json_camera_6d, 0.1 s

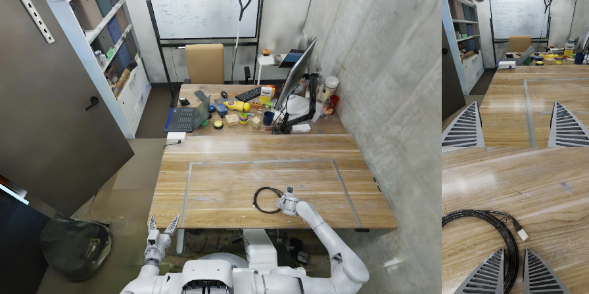R 387 347 1317, 16 22 96, 96 21 -20, 32. L -286 361 1092, 1 -53 85, 100 -1 -2, 119. Camera 1276, -3 -62 -78
{"right": {"position": [0.387, 0.347, 1.317], "rotation": [0.242, -0.955, 0.174, 0.957, 0.205, -0.203], "gripper": 0.032}, "left": {"position": [-0.286, 0.361, 1.092], "rotation": [-0.014, -0.850, -0.527, 1.000, -0.007, -0.015], "gripper": 0.119}}

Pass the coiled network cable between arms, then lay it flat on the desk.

{"right": {"position": [0.385, 0.349, 1.320], "rotation": [0.245, -0.953, 0.176, 0.958, 0.209, -0.197], "gripper": 0.025}, "left": {"position": [-0.286, 0.361, 1.092], "rotation": [-0.014, -0.850, -0.527, 1.000, -0.007, -0.015], "gripper": 0.119}}
